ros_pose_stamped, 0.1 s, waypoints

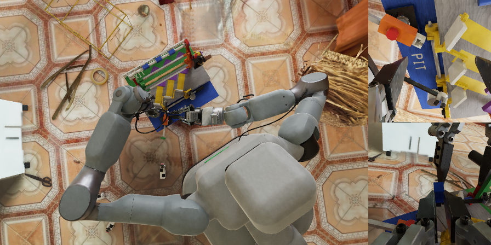R 340 95 439, 58 76 -28, 81 -53 24, 10. L 404 117 425, -9 -22 -97, 98 -21 -4, 69. Camera 223 91 1533, 4 -3 -100, -56 -83 0
right_pose: {position: {x: 0.3399, y: 0.0948, z: 0.4394}, orientation: {x: -0.667, y: -0.443, z: -0.565, w: 0.197}}
right_gripper: {position: 0.0098}
left_pose: {position: {x: 0.4044, y: 0.1171, z: 0.4251}, orientation: {x: 0.772, y: 0.624, z: -0.106, w: 0.059}}
left_gripper: {position: 0.0693}

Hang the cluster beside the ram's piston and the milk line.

right_pose: {position: {x: 0.3375, y: 0.0967, z: 0.4342}, orientation: {x: -0.683, y: -0.436, z: -0.552, w: 0.199}}
right_gripper: {position: 0.0000}
left_pose: {position: {x: 0.4047, y: 0.1170, z: 0.4251}, orientation: {x: 0.772, y: 0.624, z: -0.106, w: 0.059}}
left_gripper: {position: 0.0702}
